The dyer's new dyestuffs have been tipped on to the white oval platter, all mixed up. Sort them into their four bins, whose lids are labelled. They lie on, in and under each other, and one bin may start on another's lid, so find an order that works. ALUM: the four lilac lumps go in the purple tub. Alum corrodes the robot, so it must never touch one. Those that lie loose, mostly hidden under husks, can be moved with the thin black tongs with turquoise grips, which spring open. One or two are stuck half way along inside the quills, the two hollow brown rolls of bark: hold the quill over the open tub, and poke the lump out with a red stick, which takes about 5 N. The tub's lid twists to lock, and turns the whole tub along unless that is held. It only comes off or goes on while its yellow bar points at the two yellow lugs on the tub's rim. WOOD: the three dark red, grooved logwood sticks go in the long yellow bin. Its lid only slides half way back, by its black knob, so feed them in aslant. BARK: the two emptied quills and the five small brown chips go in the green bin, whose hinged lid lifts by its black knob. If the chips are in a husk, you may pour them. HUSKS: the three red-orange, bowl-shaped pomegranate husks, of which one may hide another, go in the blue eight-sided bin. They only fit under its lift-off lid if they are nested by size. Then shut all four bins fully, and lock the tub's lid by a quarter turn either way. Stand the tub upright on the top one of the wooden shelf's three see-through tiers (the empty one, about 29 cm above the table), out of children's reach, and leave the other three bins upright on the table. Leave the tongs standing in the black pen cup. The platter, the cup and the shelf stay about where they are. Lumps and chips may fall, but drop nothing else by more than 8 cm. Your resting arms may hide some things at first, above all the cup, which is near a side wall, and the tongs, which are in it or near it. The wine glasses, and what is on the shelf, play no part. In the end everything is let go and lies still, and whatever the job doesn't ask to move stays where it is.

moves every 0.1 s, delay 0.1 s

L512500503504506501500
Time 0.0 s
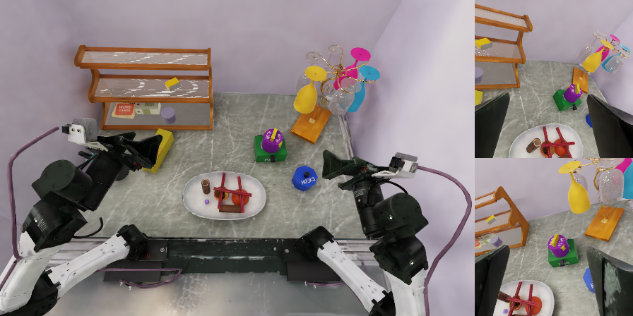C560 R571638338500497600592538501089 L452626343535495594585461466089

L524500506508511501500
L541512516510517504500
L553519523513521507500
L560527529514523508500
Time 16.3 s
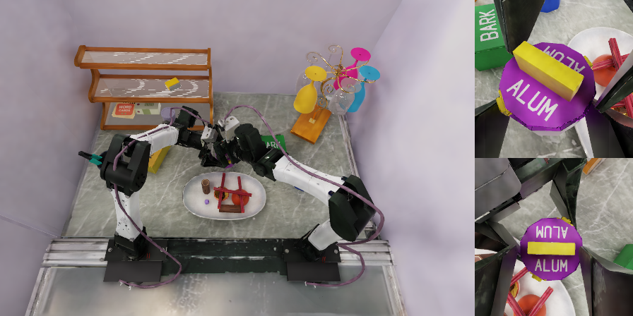C560 R497705373446553565576498565070 L503712371594525478477502403078

R500502502
R500502502
R500501502
R500501501
R500501501
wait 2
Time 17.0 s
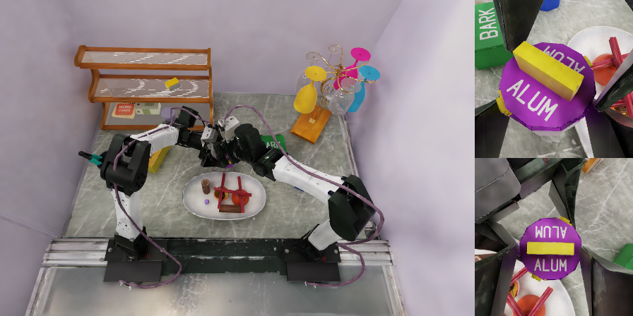C560 R497705373446553565577498564070 L503712371594525478477502403078

hold
hold
hold
R499499500499500501460
R500498500499500501460
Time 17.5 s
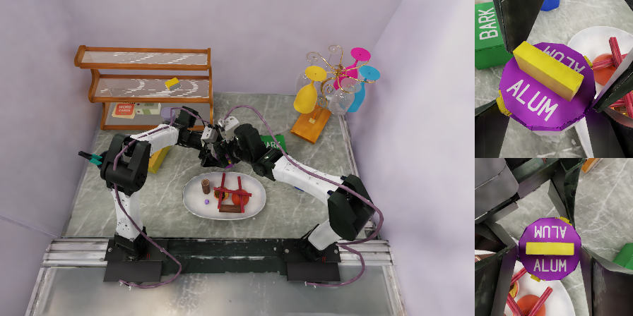C560 R497705373447554566577498564065 L503712371594525478477502403078

R500499500500500501460
R499499499500499500460
R498499499500498500460
R497499498500497500460
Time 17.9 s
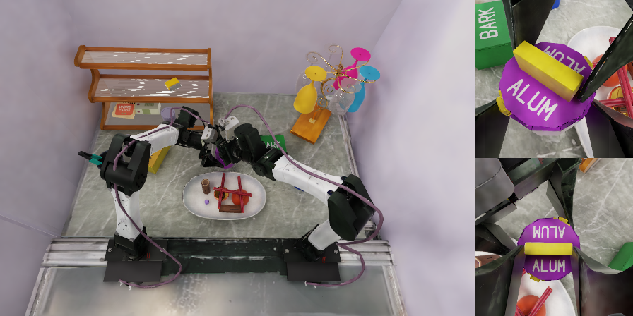C560 R497705373448554566578498563050 L503712371594525478477502403078

R496500495500490500490
R494500492500483500490
R493500488500471500490
R492501485500461499490
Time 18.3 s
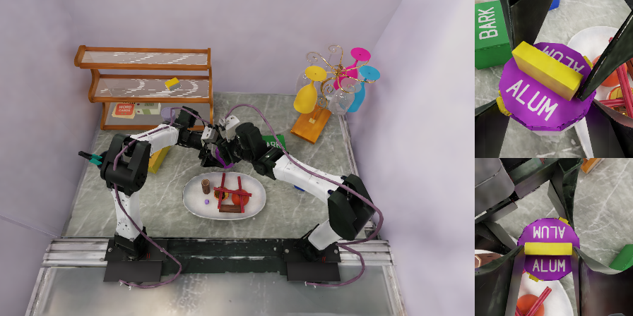C560 R497705373444554563574499567050 L503712371594525478477502403078

R493502482499455499490
R495503481499453500490
R497504479499453501490
R500504477499453501490
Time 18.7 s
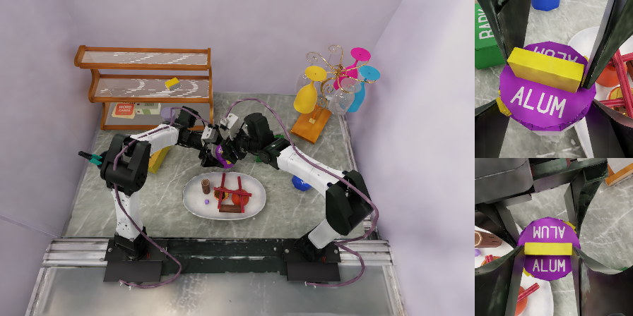C560 R498705372425555537544500590050 L503712371594525478477501403078

R502503476498454502490
R505503474498454502490
R506502474497456503490
R508500475496458503490
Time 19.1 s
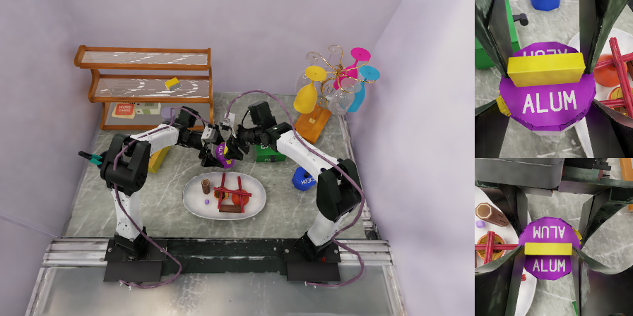C560 R499705371417555510512500599050 L503712371594525478477502403078

R506498481497464503490
R505497487497470504490
R502498491499481503490
R499498495500490502490
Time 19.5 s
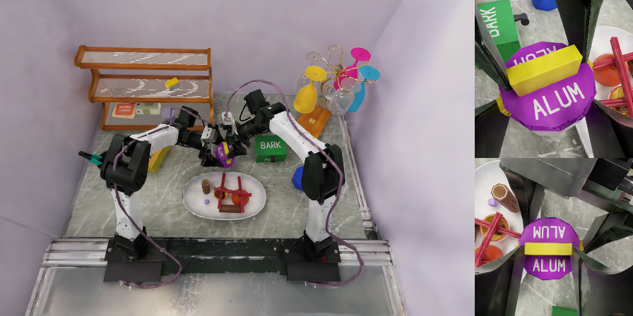C560 R500705371418555484481501598050 L503712371594525479478502403078

R499499495501495502490
R499498496501497502490
R500499496500497502490
R500499496500497502490
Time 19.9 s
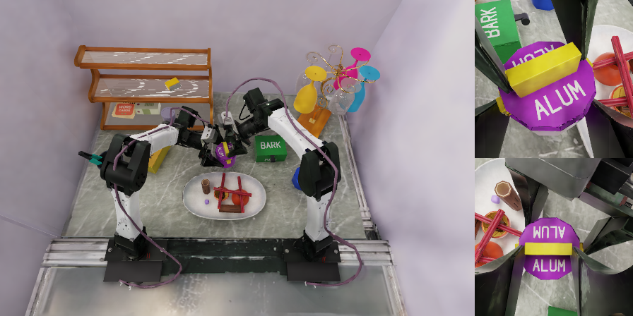C560 R500705371419555481477500597050 L503712372594525479477503403078

R500499496500497502490
R499499496500498502490
R499499496
R499499496
R499499496
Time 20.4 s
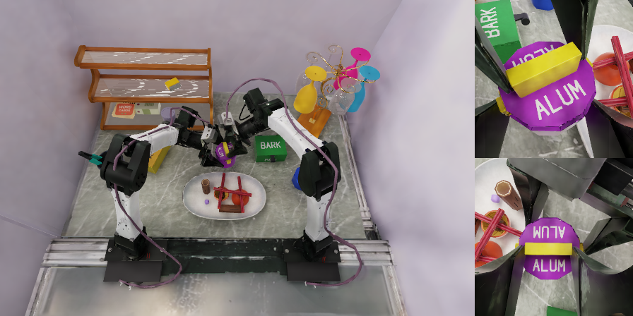C560 R500705371419555480476499597050 L503712372594525479477503403078

R500499497
R500499497
R500499497
R500500497
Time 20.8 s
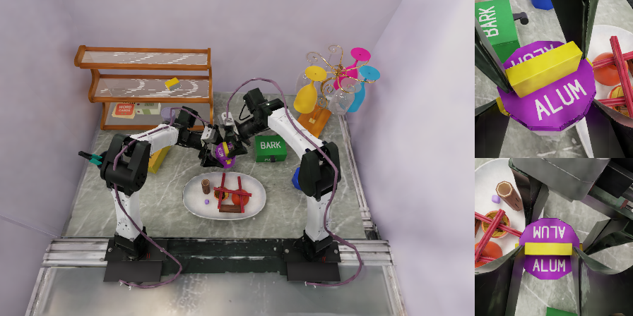C560 R500705371418554480475499597050 L503712371594526479477502403078

R500500498
L500498502
R500498499 L500498502
R500497499 L500498502
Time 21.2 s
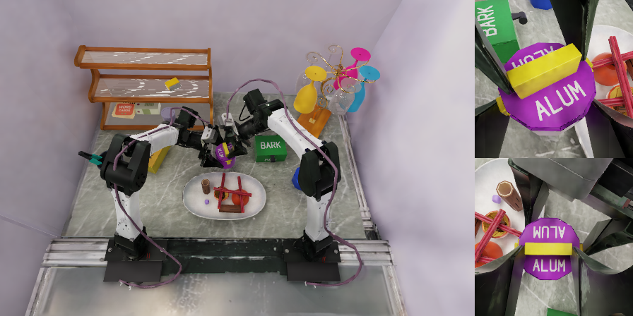C560 R500705371418554479475499597050 L503712371594525478477501403078

R500498499 L500499502
R500498499 L500499502
R501493497499500500490 L500499502
R502489496498500499490 L500499502
R502484496 L501499501
R502479497
R500483499500500500490
R500491500 L500500502
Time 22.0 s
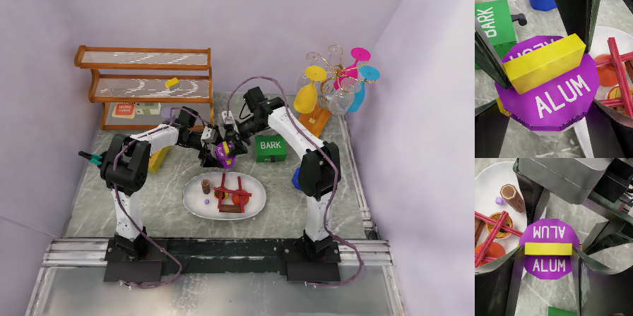C560 R500702371418554479475500597050 L503712371594525478477501403078

R500496500 L500500502
R500497500
R500497500
R500497501
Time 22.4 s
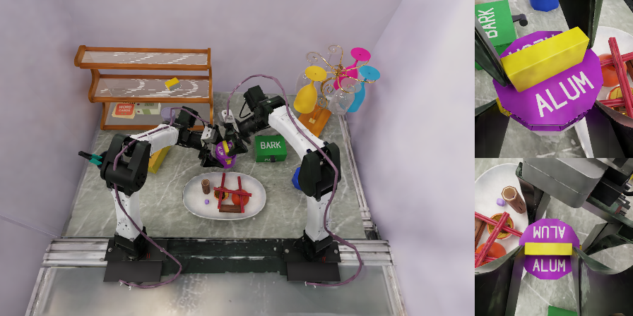C560 R500701370418553479475500597050 L503712371594525478477502403078

R500497501
R500497501
R500498500
hold
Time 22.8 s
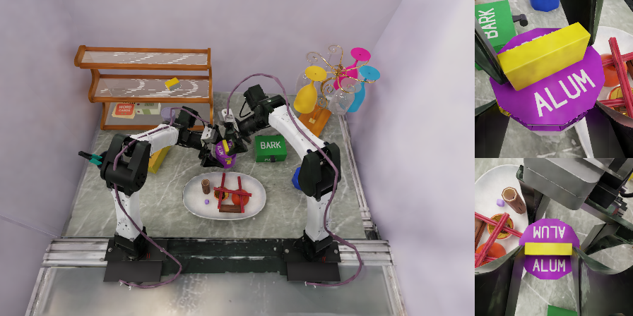C560 R500700371418553479475499597050 L503712371594525478477502403078

R500502500
R500502500
R500502501
R500503501
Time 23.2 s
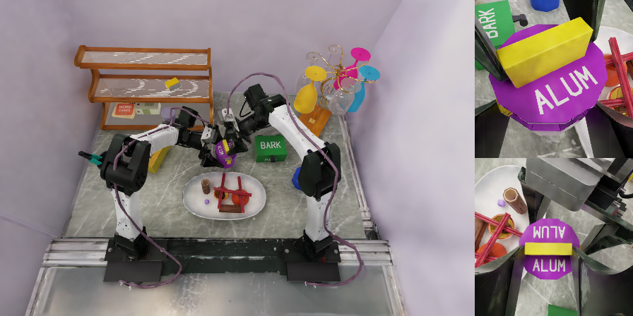C560 R500700370418553479475500597050 L503712371594525478477502403078

R500503501
R504497497498500499490 L501500509501497500490
R509491494496500498490 L501499517503494500490
R517477501494504496490 L495502536505483499490
R524466509493508495490 L489507551505472499490
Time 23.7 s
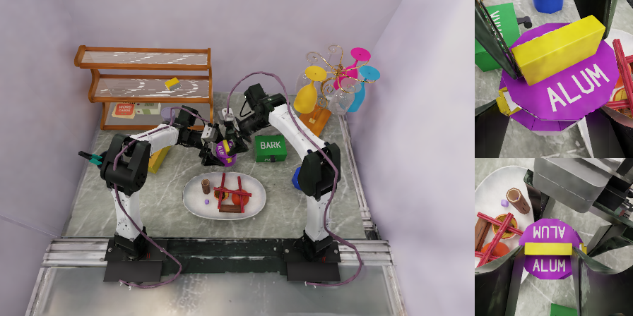C560 R501698370419554478475502597050 L504711373595524480479504402078

R522455523494516494490 L480521558502462499490
R518450530494523492490 L475528565501456498490
R508456546499527494490 L476534558500458498490
R501464562504530496490 L478541550499462498490
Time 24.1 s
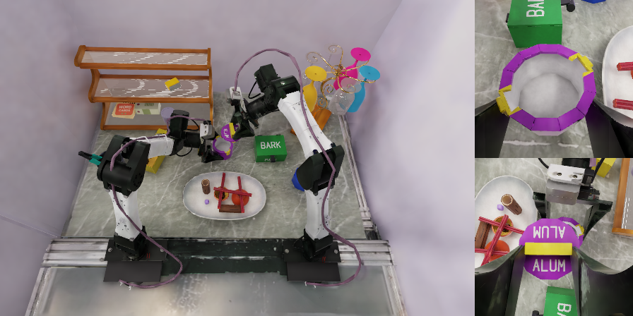C560 R504681379416553490488500599050 L500717385597524508507505400078

R498492579508530499490 L486548529496475499490
R497514592510530502490 L491549510495486501490
R501541579506527501490 L497534502498495501490
R502549568507524501490 L500522500501499501490
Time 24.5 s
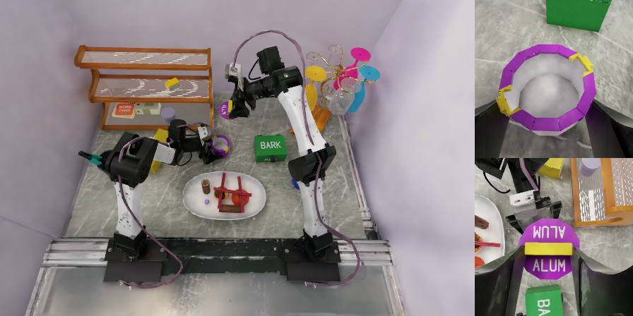C560 R502678398416552512511495599050 L498729392593524526526501404078

R501549556509521502490 L500514501
R500535550513518504490 L500511502
R499532548516517505490 L499509501
R500540546515516505490 L499508501
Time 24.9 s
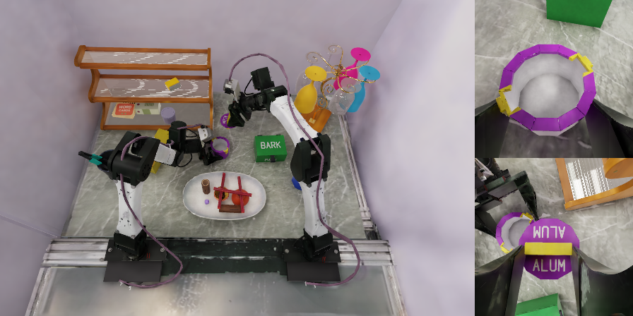C560 R501707408420557519526503597050 L498731392593524526527501404078

R502549541512516504490 L499508501
R503554539510515504490 L499508502
R503554533508513502490 L498508502
R504557524505510500490 L498508502
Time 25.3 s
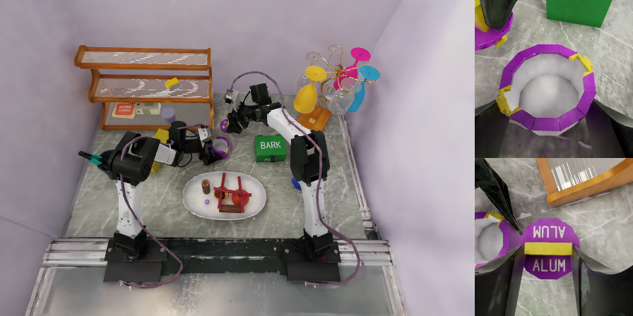C560 R500727414421554529535501594050 L498731392593524526527501404078

R504543514503507499490 L499508501
R502526510504505499490 L499507501
R500504511506503500490 L499506501
R500498509505502500490 L498504501
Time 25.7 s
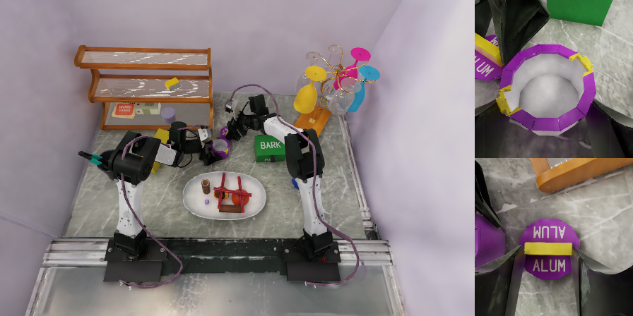C560 R500738415421554529536503593050 L498732392593524526527501404078

R500498508505502499490 L498503501
R500497508505502499490 L499502500
R501498508504503499490 L499502499
R501497508504503499490 L499503499
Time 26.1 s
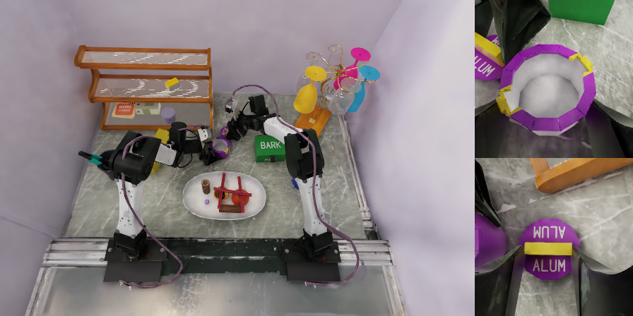C560 R500738415421554529536503593050 L498732393593524527527502404078

R501498508504503499490 L499502498
R501498508504502499490 L499502498
R501498508504503499490 L500502498
R501498508504502499490 L500502498
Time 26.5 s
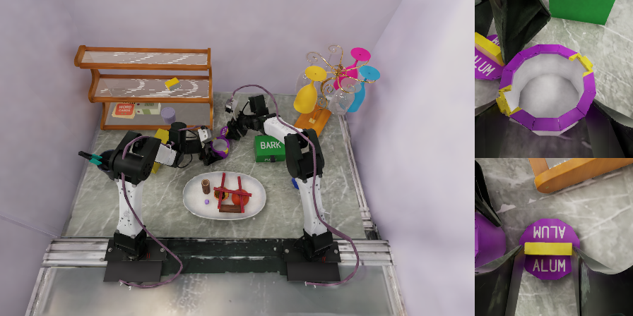C560 R500738415421554530537502593050 L498732393593524527527503404078

R501498506503502500490 L499502499
R501499504 L499502499
L500502499
L500502499
